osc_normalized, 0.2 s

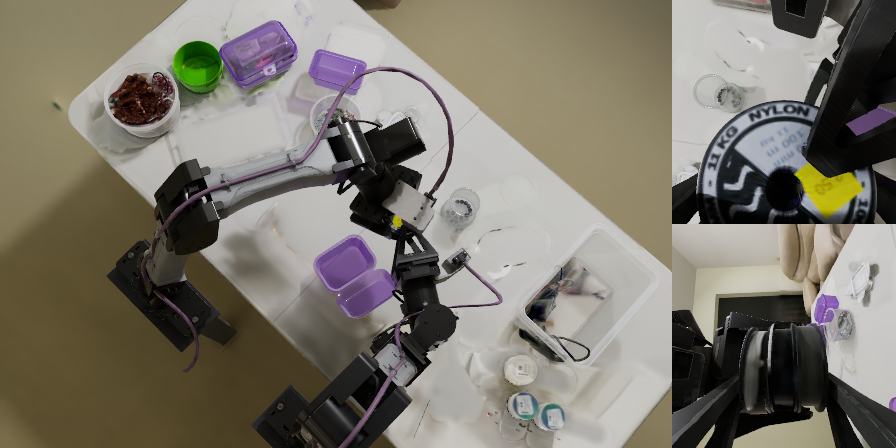R 358 -71 193, 57 82 -2, -3 0 -100, 62. L 373 -40 183, 8 -48 -87, -98 -18 1, 72. Camera 73 -186 1379, 18 17 -97, 69 -72 0

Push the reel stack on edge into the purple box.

[0.001, -0.001, 0.003, 0.009, -0.010, 0.000, 0.14, 0.000, 0.000, 0.000, 0.000, 0.000, 0.000, -0.25]
